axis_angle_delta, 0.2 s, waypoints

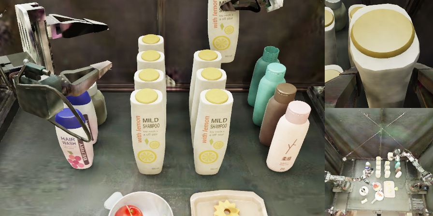R 333 -134 318, 26 83 -49, 96 -19 20, 39. L 116 87 332, 54 -84 -11, 17 -2 98, 52. Camera -303 -12 577, 75 2 -66, 1 -100 -1

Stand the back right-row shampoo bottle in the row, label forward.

right position: 0.6 1.0 -2.0; rotation: 0.65 0.73 0.20 7.6; gripper: 0.0
left position: 0.0 0.0 0.0; rotation: 0.24 -0.82 0.52 0.1; gripper: 5.2
